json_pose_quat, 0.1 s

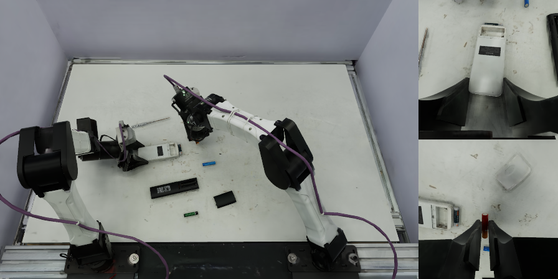R 384 55 49, 42 18 -89, 34 -94 -3, 9. L 333 229 18, 27 -89 -37, -96 -30 1, 56. Camera -164 12 939, 51 0 -86, -1 -100 0
{"right": {"position": [0.384, 0.055, 0.049], "rotation": [0.055, -0.958, -0.163, -0.231], "gripper": 0.009}, "left": {"position": [0.333, 0.229, 0.018], "rotation": [0.336, 0.667, -0.490, 0.450], "gripper": 0.056}}

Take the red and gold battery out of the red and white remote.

{"right": {"position": [0.384, 0.048, 0.035], "rotation": [0.030, -0.955, -0.166, -0.243], "gripper": 0.000}, "left": {"position": [0.329, 0.220, 0.018], "rotation": [0.354, 0.650, -0.494, 0.457], "gripper": 0.015}}
